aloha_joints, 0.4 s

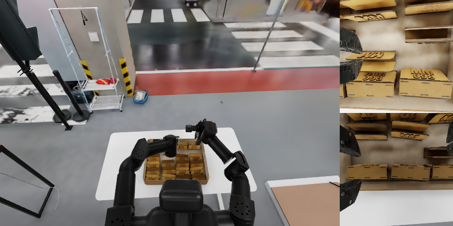R joints -66 -26 56 -65 26 32 83, 623 -196 154, 14 13 -98, 99 -5 14, 44. L joints -93 3 -114 -65 -141 -52 39, 579 14 93, 23 -1 -97, 97 -5 23, 11. Camera -98 42 1249, 69 -3 -72, -5 -100 -1
[-1.620, 0.052, -1.984, -1.142, -2.461, -0.902, 0.678, 0.12, -1.156, -0.446, 0.983, -1.129, 0.450, 0.557, 1.448, 0.46]

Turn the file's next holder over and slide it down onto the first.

[-1.707, 0.233, -1.904, -1.378, -2.381, -0.987, 0.611, 0.52, -1.118, -0.440, 0.995, -1.258, 0.420, 0.666, 1.451, 0.15]
